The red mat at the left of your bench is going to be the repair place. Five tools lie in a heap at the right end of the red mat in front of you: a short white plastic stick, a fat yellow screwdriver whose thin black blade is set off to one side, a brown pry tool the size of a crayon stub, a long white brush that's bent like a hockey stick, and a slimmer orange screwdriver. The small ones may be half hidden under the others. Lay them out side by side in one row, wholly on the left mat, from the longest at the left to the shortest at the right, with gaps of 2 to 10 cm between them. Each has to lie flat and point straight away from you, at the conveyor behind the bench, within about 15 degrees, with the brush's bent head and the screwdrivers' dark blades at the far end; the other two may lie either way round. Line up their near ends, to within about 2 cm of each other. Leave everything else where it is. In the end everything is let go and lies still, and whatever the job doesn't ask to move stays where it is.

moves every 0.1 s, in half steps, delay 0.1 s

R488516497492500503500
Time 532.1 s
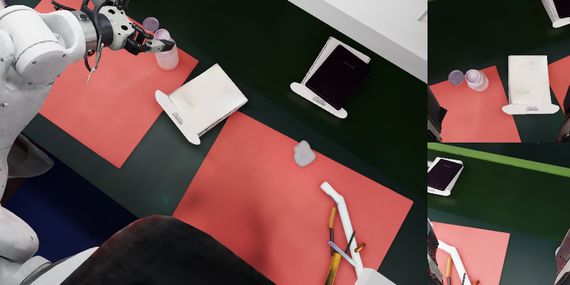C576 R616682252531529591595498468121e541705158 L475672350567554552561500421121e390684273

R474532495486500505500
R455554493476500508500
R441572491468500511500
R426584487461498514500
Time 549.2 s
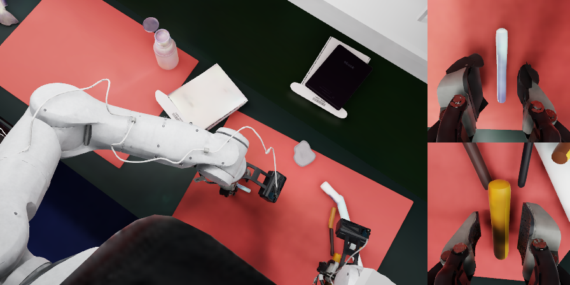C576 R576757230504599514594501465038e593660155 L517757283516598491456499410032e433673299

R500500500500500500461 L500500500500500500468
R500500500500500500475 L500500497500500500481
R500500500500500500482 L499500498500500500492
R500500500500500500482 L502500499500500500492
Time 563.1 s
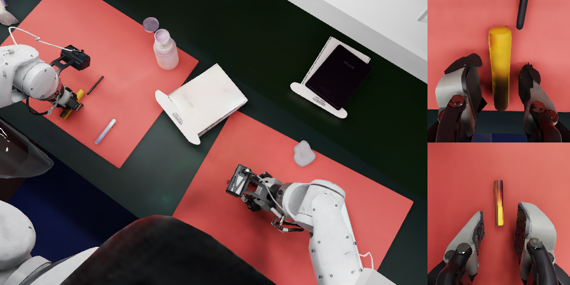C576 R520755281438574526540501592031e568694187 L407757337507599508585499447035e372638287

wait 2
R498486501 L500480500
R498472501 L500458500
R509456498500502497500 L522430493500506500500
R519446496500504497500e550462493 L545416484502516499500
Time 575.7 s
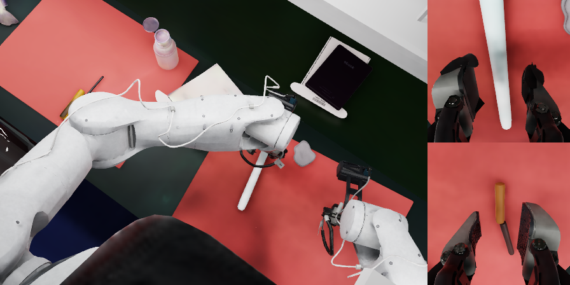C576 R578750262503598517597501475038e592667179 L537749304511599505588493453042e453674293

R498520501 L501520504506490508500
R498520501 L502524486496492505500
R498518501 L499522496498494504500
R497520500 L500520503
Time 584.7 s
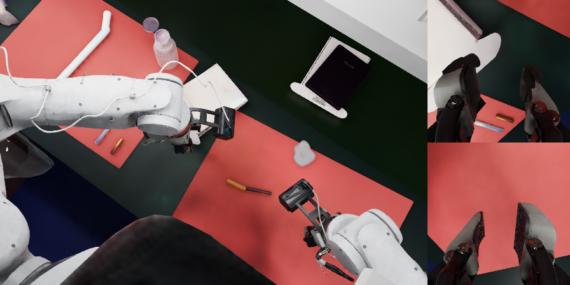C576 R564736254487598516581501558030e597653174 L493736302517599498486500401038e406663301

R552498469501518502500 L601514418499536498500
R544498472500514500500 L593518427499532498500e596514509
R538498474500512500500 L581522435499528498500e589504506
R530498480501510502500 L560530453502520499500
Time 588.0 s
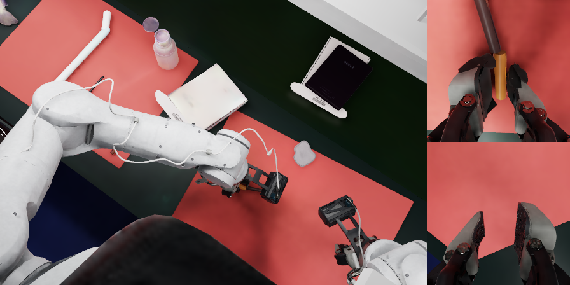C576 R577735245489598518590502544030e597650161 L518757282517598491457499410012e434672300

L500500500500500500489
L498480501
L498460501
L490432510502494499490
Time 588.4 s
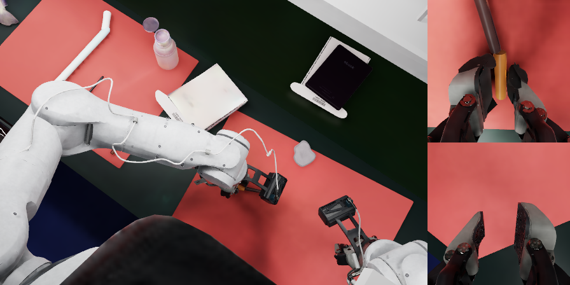C576 R577735245489598518590502544030e597650161 L517755282516598491457499410012e433672300

L475416516500488497490
L437426532500474497490
L406442544500462497490
L387468549502458499490
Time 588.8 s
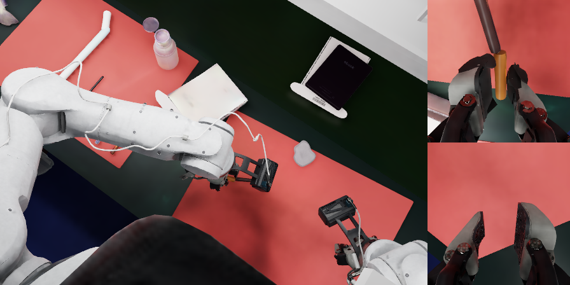C576 R577735245489598518590502544030e597650161 L504741288518598494474499403012e418665303

L384482548502458499490e378452490
L380492546500456500490e383448479
L378496550500456500490
L378496547500456500490
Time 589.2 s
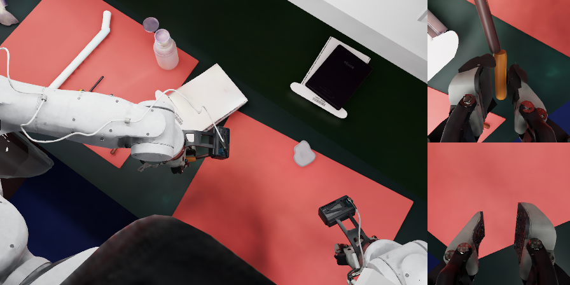C576 R577735245489598518590502544030e597650161 L480739298519598500506499400012e394654300

L378496550501454502490
L380496549501454502490
L378498550500456500490
L376498551500456500490
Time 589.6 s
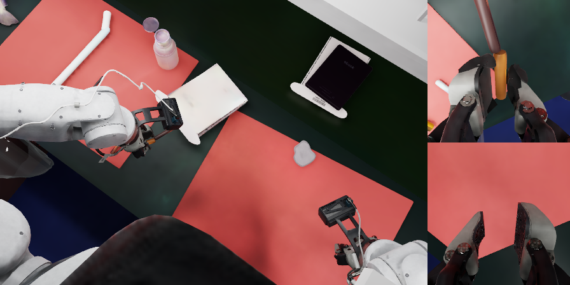C576 R577735245489598518590502544030e597650161 L458739306518598505535498406012e378642292

L375500553501454502490
L376510554502454503490
L376520551502456503490
L395538543501464502490
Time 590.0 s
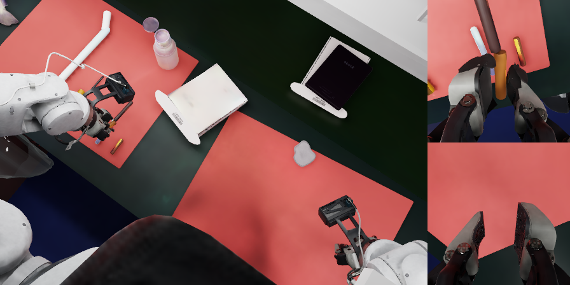C576 R577735245489598518590502544030e597650161 L433740316516598511563498423011e369629284

L412554535500470503490
L447562519500482503490
L476564508501492502490
L496550501
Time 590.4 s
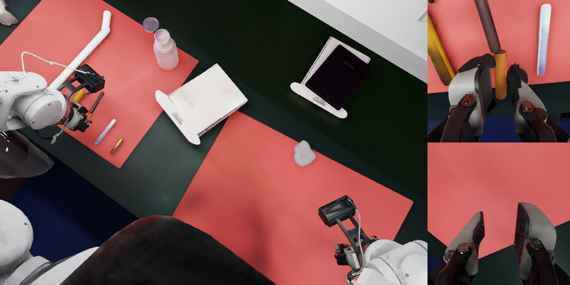C576 R577735245489598518590502544030e597650161 L419751322513598514576499435011e369629283

L498536501
L501516504
L500504503
hold
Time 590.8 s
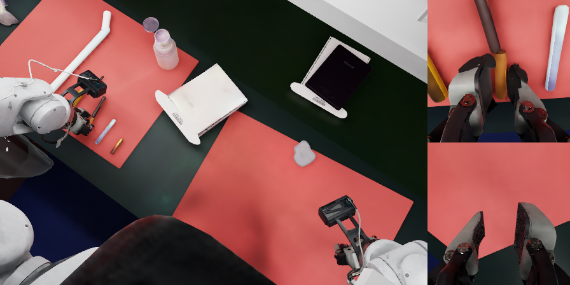C576 R577735245489598518590502544030e597650161 L418757322512598514577499436011e370633285

hold
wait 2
L501500502500500500521
L501500502500500500521
L503500500499500498517
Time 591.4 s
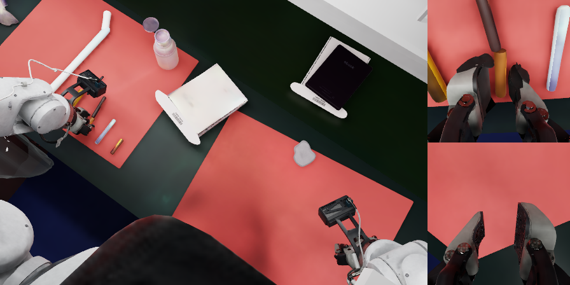C576 R577735245489598518590502544030e597650161 L418757322512598514577500436021e370633285

hold
hold
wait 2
L500478500
L500458500
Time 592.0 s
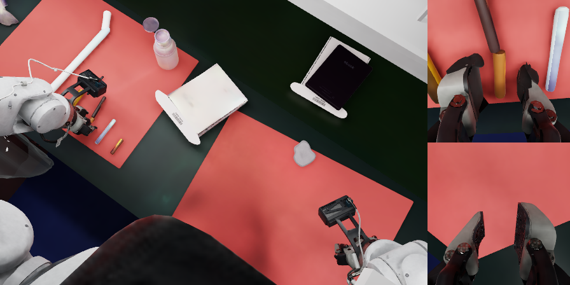C576 R577735245489598518590502544030e597650161 L418756322513598514577499436031e370632284

L501426502502500499500
L503404500503498498500
L502392503506494495500
L502390503508492494500
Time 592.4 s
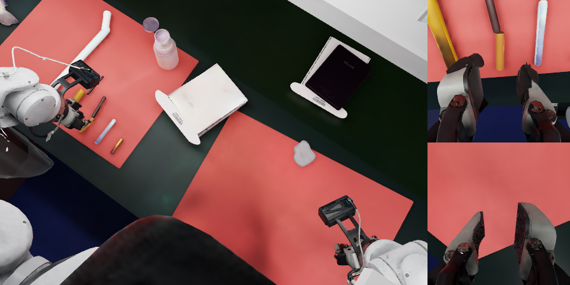C576 R577735245489598518590502544030e597650161 L418738322514598515578499438031e367621278

L502404503509492496500
L502420503508494497500
L502446499505496496500
L501462502505496496500e502468479
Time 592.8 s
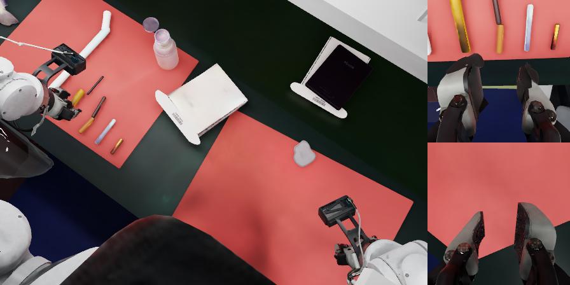C576 R577735245489598518590502544030e597650161 L418723323515597520581499442031e364612270

L502482499e504480492
L498494497
hold
hold
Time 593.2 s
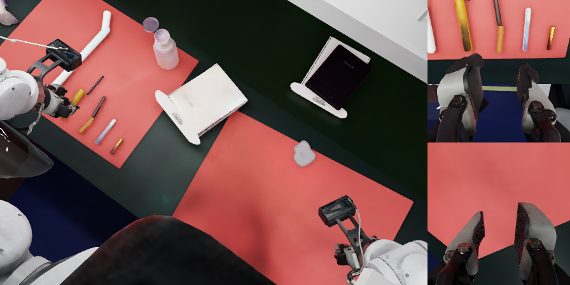C576 R577735245489598518590502544030e597650161 L418719323516596522582499443031e364609268

hold
hold
hold
hold
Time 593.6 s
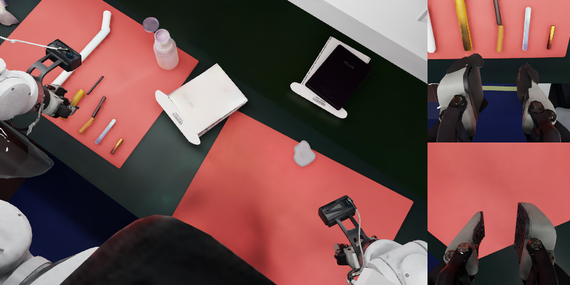C576 R577735245489598518590502544030e597650161 L418719323516596522582499443031e364608267

hold
hold
hold
hold
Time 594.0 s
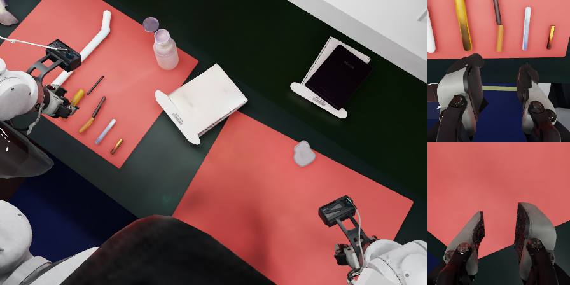C576 R577735245489598518590502544030e597650161 L418719323516596522582499443031e364608267

hold
hold
hold
hold
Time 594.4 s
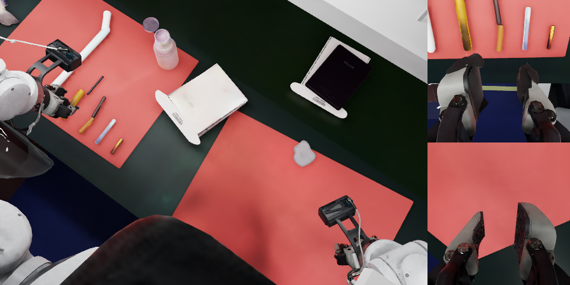C576 R577735245489598518590502544030e597650161 L418719323516596522582499443031e364608267

done
